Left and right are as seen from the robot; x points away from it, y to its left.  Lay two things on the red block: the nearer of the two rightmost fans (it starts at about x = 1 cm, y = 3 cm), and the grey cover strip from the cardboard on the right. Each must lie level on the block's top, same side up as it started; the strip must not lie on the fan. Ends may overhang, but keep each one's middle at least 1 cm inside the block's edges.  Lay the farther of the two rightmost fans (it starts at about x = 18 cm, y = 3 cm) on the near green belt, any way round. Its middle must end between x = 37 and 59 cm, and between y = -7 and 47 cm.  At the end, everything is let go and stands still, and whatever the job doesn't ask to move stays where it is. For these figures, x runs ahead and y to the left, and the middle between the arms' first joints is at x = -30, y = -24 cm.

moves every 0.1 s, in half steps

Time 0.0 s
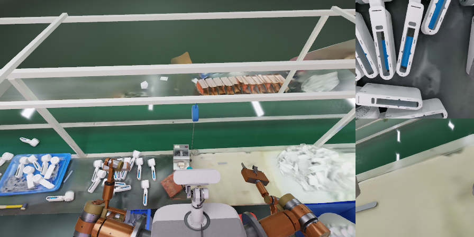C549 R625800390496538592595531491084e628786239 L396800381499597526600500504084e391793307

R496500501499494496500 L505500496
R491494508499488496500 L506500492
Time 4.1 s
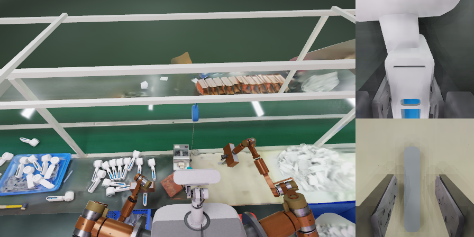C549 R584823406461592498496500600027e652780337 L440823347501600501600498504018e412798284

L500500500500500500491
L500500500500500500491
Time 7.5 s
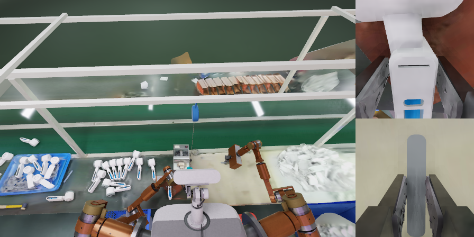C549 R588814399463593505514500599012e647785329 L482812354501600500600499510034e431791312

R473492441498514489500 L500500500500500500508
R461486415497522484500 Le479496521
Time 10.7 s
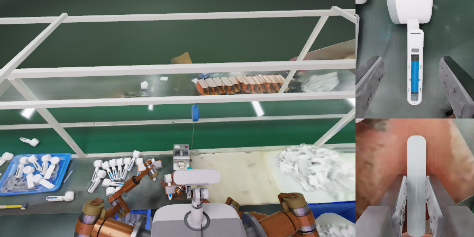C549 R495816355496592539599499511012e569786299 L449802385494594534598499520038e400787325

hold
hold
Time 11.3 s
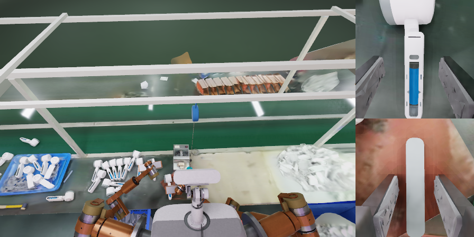C549 R496816356496592539599500510025e569786299 L449810388495594534598499520038e397788322

R502482499 L493570519
R502466496 L494562518
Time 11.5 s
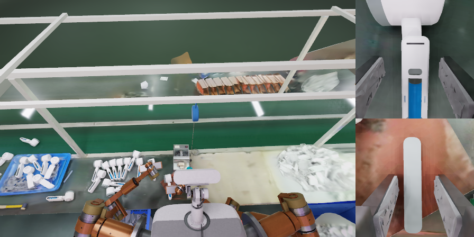C549 R496815355496592539599500510025e568786299 L448817390494594534598499520038e395788320

R501440483 L498544510
R502418469 L498530501
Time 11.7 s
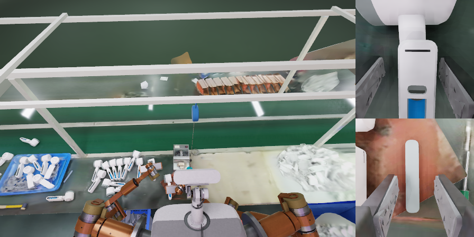C549 R497807353497592539600499510025e566784300 L448821391494594534598499520038e394789318

R501434473 L499514498500500500470
R500458484 L499502498500500500470e508504493
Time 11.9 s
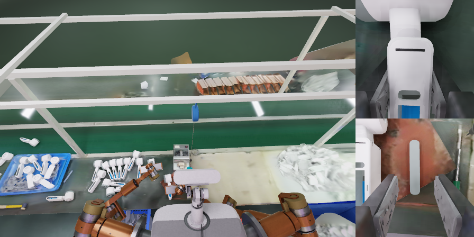C549 R496801350496592539599500510025e564783302 L448823391495594534598498519018e394789317

R500480494 L500500500500500500489e509504495
R500494500 L502502499498502501493
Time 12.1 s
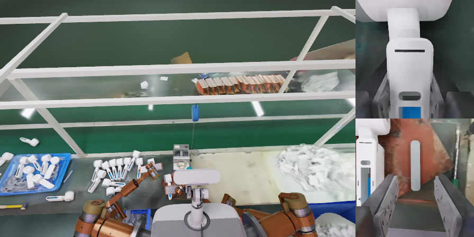C549 R496799350496592539599500510025e564782303 L448822391495594534598499519018e394789317

L500500500500500500491
L500500500500500500491
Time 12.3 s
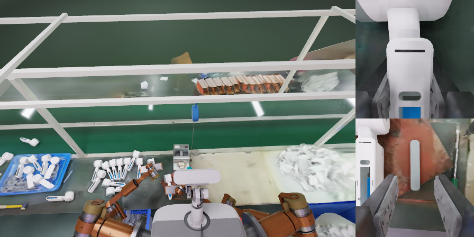C549 R496799350496592539599500510025e564782303 L448822391494594534598499519018e395789317

L500502500500500500491
hold
L500484500
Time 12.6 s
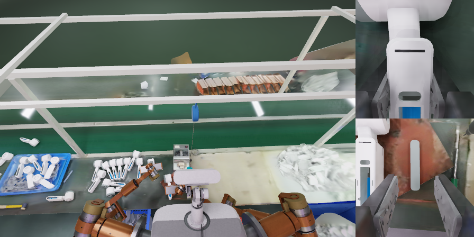C549 R496799350496592539599500510025e564782303 L448822391494594534598499519018e395789317

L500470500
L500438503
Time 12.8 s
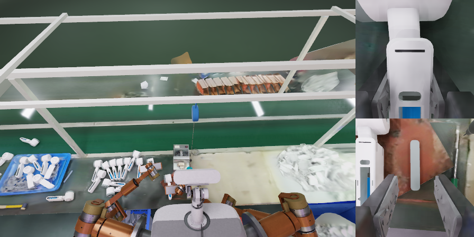C549 R496799350496592539599500510025e564782303 L447818390493594534598500520018e395789319

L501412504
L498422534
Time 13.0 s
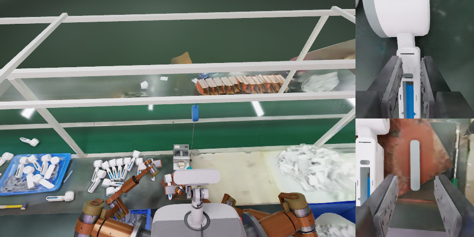C549 R496799350496592539599500510025e564782303 L448809392494594534598499519011e397787324

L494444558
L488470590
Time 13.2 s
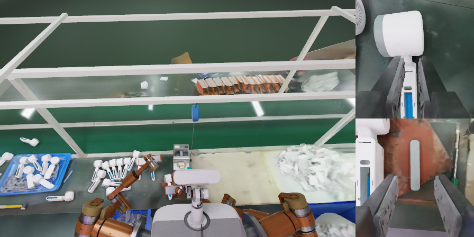C549 R496799350496592539599500510025e564782303 L447804399494594534598499519008e399784330

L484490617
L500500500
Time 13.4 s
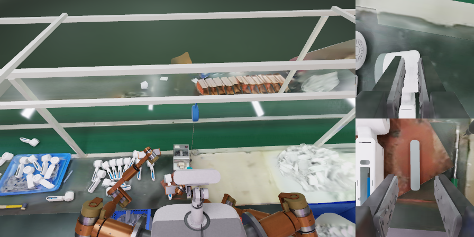C549 R496799350496592539599500510025e564782303 L445803407494594534598499520008e399781335

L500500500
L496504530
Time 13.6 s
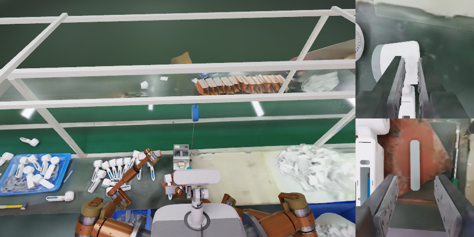C549 R496799350496592539599500510025e564782303 L445804408494594534598499519008e399781334

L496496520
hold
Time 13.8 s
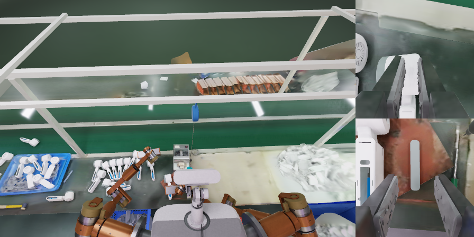C549 R496799350496592539599500510025e564782303 L445803409494594534598499520008e398781335

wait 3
L502500487
L503498476
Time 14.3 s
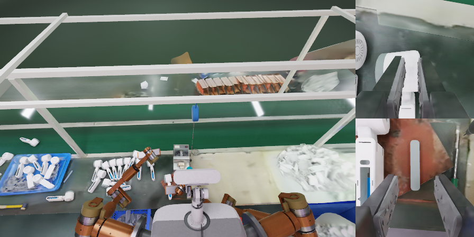C549 R496799350496592539599500510025e564782303 L445803408494594534598499519008e399781335

L508498448498500501516
L513496426498500501516
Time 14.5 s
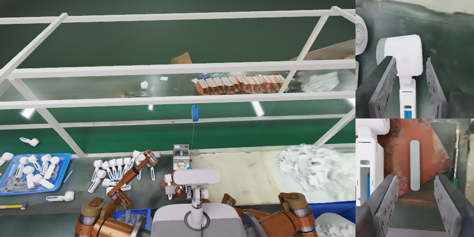C549 R496799350496592539599500510025e564782303 L446803401494594534598499520022e399783332

L515496419500502500516
L515498419500502500512
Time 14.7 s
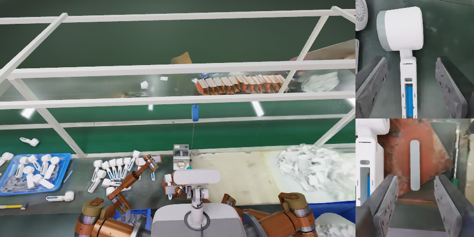C549 R496799350496592539599500510025e564782303 L448802392494594534598499519035e400785328

L509500440499500498507
L505500466
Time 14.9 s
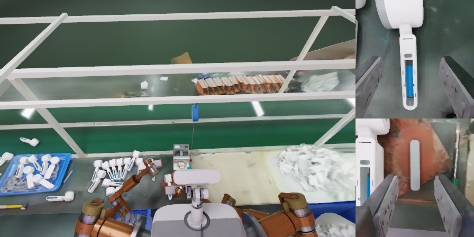C549 R496799350496592539599500510025e564782303 L449802386495594533598499519039e401787325

L503500485e514508485
L502500496e512506492
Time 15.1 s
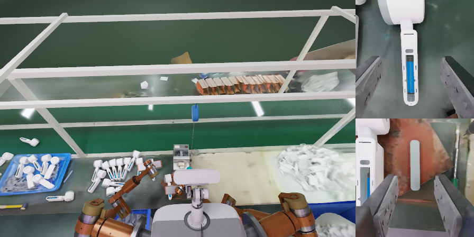C549 R496799350496592539599500510025e564782303 L449802385495594533598499519040e401788324

hold
hold
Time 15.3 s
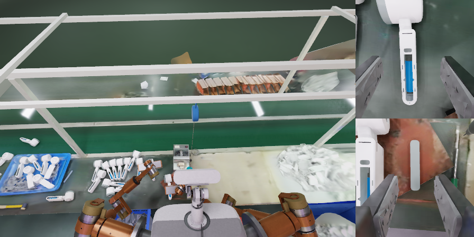C549 R496799350496592539599500510025e564782303 L450802385495594533598499519040e402788323

hold
L495512504
L492524507501498502500
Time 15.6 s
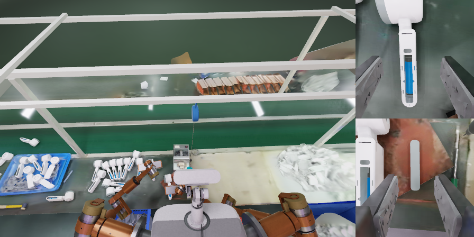C549 R496799350496592539599500510025e564782303 L449804386495594533598499519040e401788322

L488550510498496501500
L485570516
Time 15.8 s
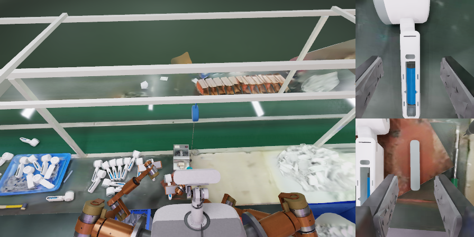C549 R496799350496592539599500510025e564782303 L448810387494594533598499520040e399789320

L487568516
L492562518
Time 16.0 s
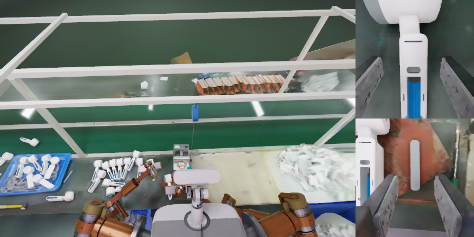C549 R496799350496592539599500510025e564782303 L447817389494594533598499521040e396789318

L496544511
L498530501e501508480
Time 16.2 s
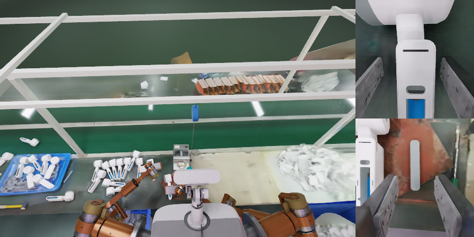C549 R496799350496592539599500510025e564782303 L446822390494594533598500521040e395790316

L500514500500498500468e505506485
L502504499500498500468
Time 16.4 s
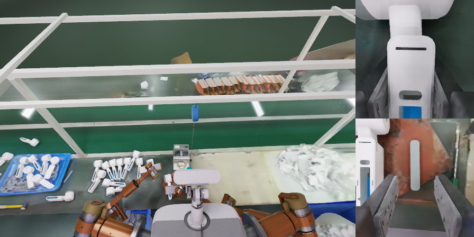C549 R496799350496592539599500510025e564782303 L446823390494594533598499521019e396791315

L500500500500500500488
L500500500500500500492
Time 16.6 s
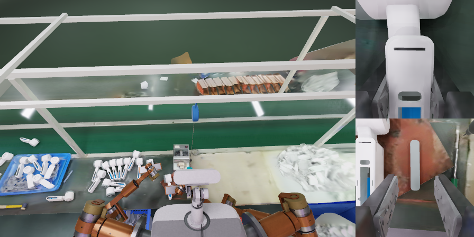C549 R496799350496592539599500510025e564782303 L446823390494594533598499521018e396791315

L500500500500500500491
L500500500500500500491
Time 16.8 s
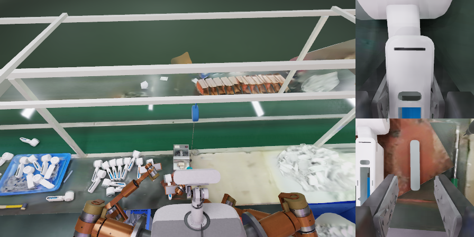C549 R496799350496592539599500510025e564782303 L446823390494594533598499521018e396791315

hold
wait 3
L500484500
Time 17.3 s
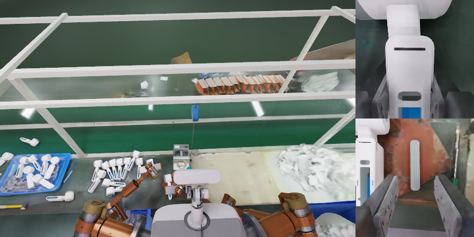C549 R496799350496592539599500510025e564782303 L446823390493594532598500521018e396790315

L500470500
L500438503
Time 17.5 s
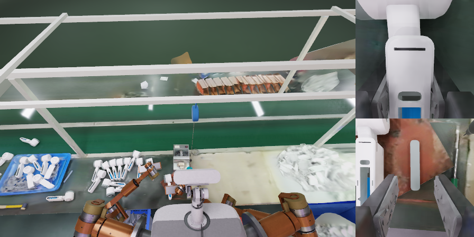C549 R496799350496592539599500510025e564782303 L446818390493594532598500522018e397790317

L501412504
L499424533
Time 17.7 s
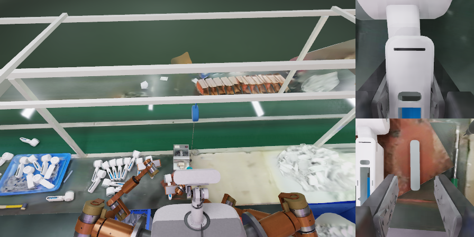C549 R496799350496592539599500510025e564782303 L446809391493594532598500521018e399788322

L494444558
L489470591
